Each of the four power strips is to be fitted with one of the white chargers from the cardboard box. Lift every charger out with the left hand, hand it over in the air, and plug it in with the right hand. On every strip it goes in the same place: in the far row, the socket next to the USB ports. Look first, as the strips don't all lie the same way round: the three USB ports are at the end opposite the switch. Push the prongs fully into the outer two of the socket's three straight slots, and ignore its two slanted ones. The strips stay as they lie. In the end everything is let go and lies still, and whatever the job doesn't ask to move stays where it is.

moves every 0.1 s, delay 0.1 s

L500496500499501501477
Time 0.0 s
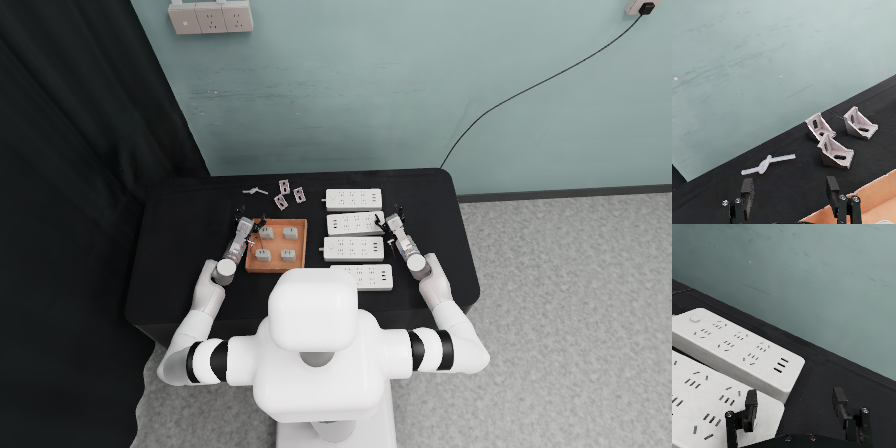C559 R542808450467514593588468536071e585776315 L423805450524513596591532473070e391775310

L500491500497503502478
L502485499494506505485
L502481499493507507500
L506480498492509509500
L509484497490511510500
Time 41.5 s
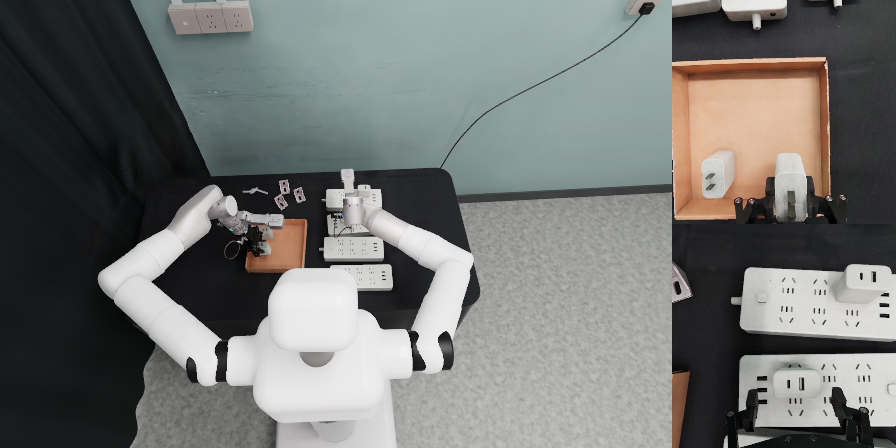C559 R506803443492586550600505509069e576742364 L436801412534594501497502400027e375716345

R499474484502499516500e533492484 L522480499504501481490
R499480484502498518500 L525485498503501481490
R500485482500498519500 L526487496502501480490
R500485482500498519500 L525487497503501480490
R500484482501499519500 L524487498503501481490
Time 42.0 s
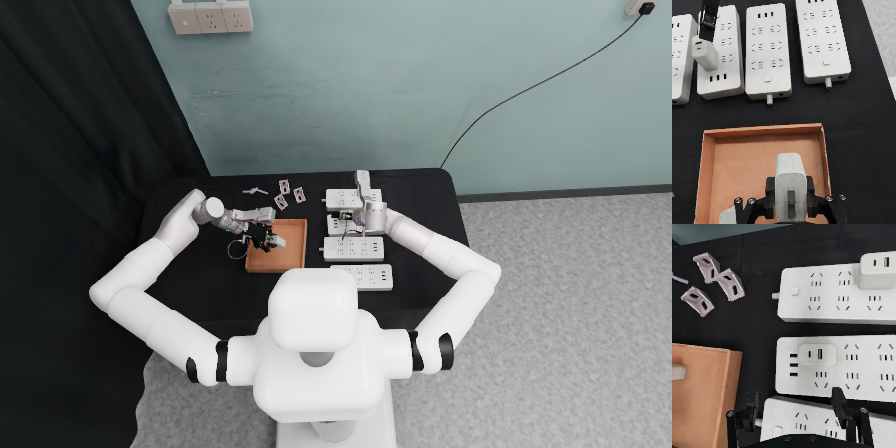C559 R504793435464578551593534513069e591740354 L448790411565576504496509400027e370719339

R501485482501499519500 L525486498503501481490
R500485481501498519500 L525486498503501481490
R501486482500498519500 L524487497502501481490
R501486481500498519500 L524487497502501480490
R501486482501499519500 L526487498502501480490
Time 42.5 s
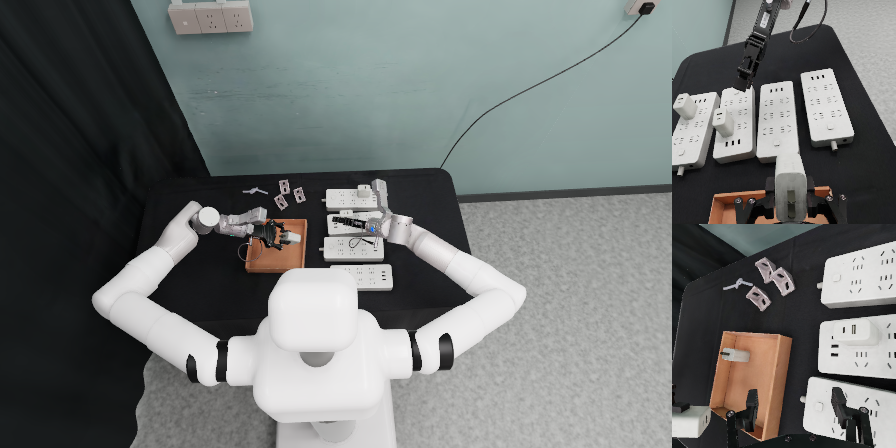C559 R502785425437559550574565517069e603740340 L461782410588548506498515401027e370725338

R500486481500499519500e514502473 L526488498502501481490
R500487481500498519500 L526487497503501481490
R501487482500498519500 L526487497503501481490
R501488482500499519500 L526487497502502480490
R500486482500499519500 L527487497502502480490
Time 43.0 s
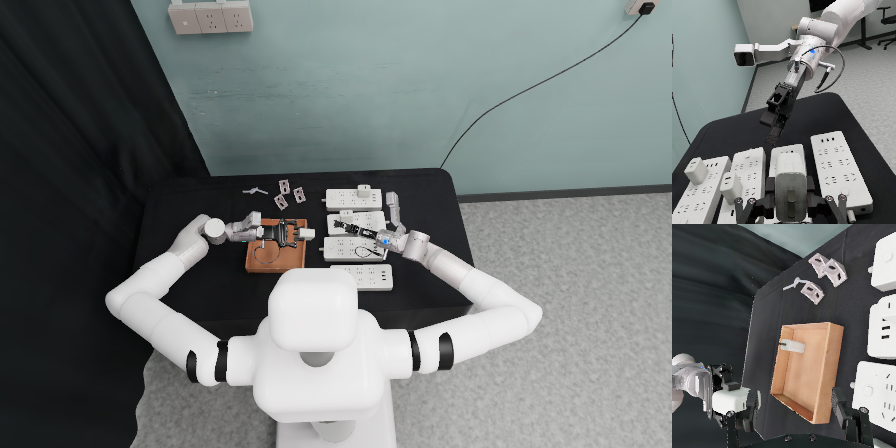C559 R501778416418532548546587520069e609740328 L473774409599514505502521402027e374733340

R500488482500498517500 L525489497502501482490
R501493489500499510500 L517493498501501488490
R501494490500499510500 L513494499500501491490
R500490489501499513500 L512493500501501491490
R501494490500499511500 L513494498501501491490e511517503
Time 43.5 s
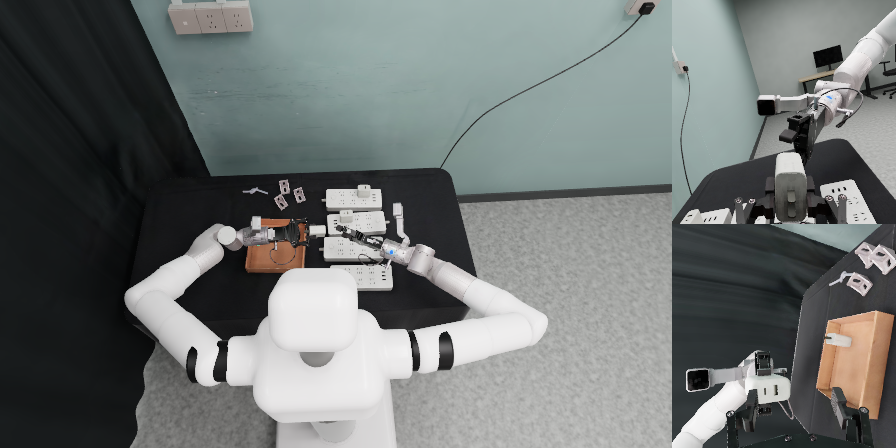C559 R500772408411508546521595522069e610741323 L482769408599489503506522403027e379741344

R501498495500500505500 L508497499500500495490e506512500
R500497496500500505500 L505498500500500496490
R499494495500500506500 L504497500500500497490
R500496495500500506500 L505497499500500497490
R500495494500499507500e498508495 L504496500500500497490
